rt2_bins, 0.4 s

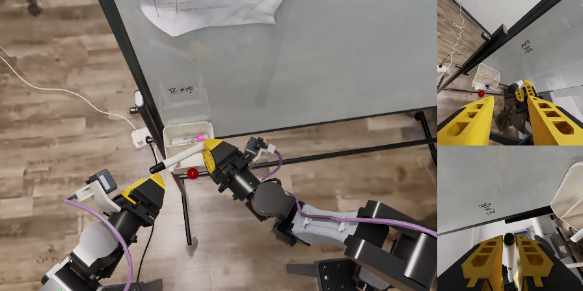R 298 18 1122, 81 59 2, -14 23 -96, 16. L 228 141 1161, 82 -48 -31, -4 -60 80, 46. Camera 61 23 1914, 29 -3 -96, -11 -99 0

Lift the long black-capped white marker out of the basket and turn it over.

0 128 127 128 133 130 125 255 126 118 128 114 118 134 131
